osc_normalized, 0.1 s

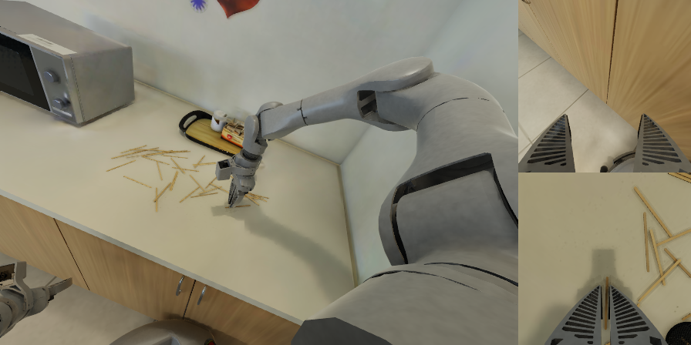R 482 -343 32, 0 0 -100, 100 -9 0, 11. L 455 224 -177, 53 -2 -85, -2 -100 1, 119. Base. Head -33 45. Camera 60 -10 641, 57 -54 -62, -45 -84 32

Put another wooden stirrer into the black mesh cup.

[0.000, 0.000, -0.009, 0.000, 0.000, 0.000, 0.82, 0.000, 0.000, 0.000, 0.000, 0.000, 0.000, -0.98, 0.000, 0.000, 0.000, 0.000, 0.000]
